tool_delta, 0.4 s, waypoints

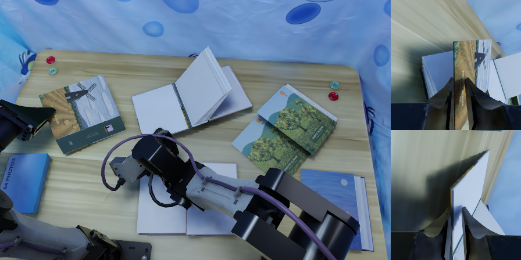R -123 682 257, -49 59 64, -21 -80 57, 13. L -414 642 310, 32 36 88, 61 -79 10, 15. Camera 719, -4 93 37, 100 4 0

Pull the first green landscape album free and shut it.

R504505500498502499487 L475503501495493498485
